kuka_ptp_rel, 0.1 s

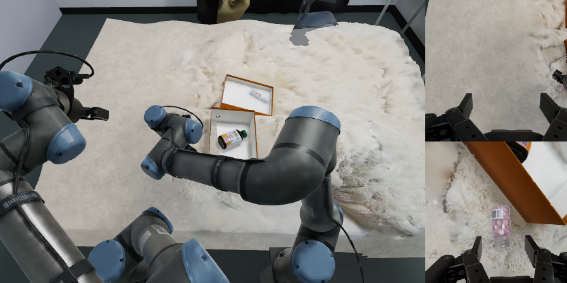R joints -29 -113 -94 -75 77 101, 440 88 113, 10 -29 -95, -64 -75 17, 59. L joints -45 -53 -110 -84 69 41, 377 362 436, 50 0 -87, -1 -100 0, 87. Camera -107 -28 1022, 56 2 -83, 1 -100 -2

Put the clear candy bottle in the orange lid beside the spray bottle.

R: PTP_REL {A1 -0.12, A2 -0.27, A3 -0.50, A4 0.81, A5 -0.10, A6 -0.19}
R: GRIP(59.6)
